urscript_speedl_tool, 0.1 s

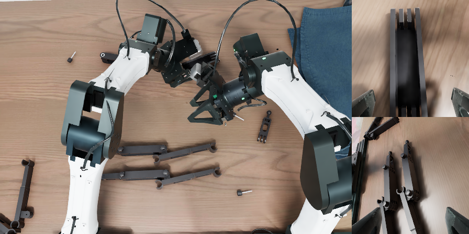R 27 758 288, -84 51 -19, 11 50 86, 57. L 11 880 470, 59 77 22, 37 -2 -93, 72. Camera 907, -2 94 34, 100 2 0

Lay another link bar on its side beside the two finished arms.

speedl(in_tool([0.000, 0.000, 0.000, 0.00, 0.00, 0.00]), a=5) # right
rq_move(94) # right
speedl(in_tool([-0.010, -0.005, 0.032, -0.02, -0.02, -0.02]), a=5) # left
rq_move(50) # left
